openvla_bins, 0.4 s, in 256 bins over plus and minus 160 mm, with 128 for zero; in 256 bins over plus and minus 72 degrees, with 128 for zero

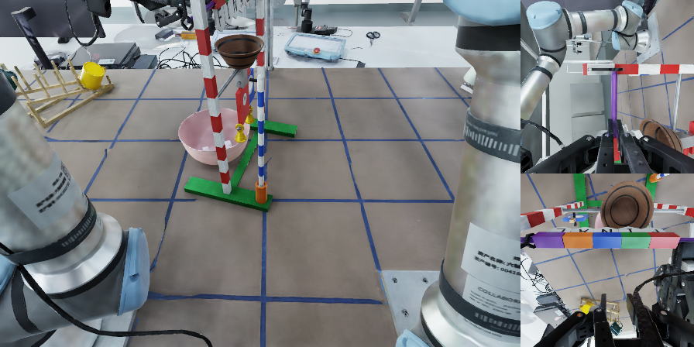R -128 -407 530, -36 55 76, -28 71 -65, 32. L -102 -295 489, 93 36 0, -23 61 76, 7. Camera 579, -2 -68 -73

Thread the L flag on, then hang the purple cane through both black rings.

128 128 128 128 128 128 92 124 136 120 128 128 128 0
